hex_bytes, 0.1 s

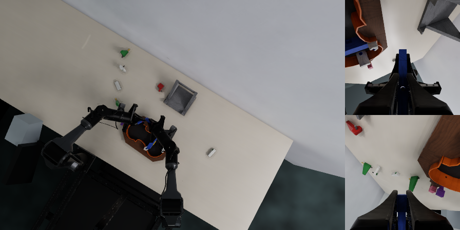R -125 1182 63, -53 59 61, -43 43 -79, 12. L -167 1146 67, 81 57 -14, 44 -42 79, 12. Camera 1314, -1 100 8, 100 1 0

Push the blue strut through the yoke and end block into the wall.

8008008008087FC7FDFFF800800800800800800FFF
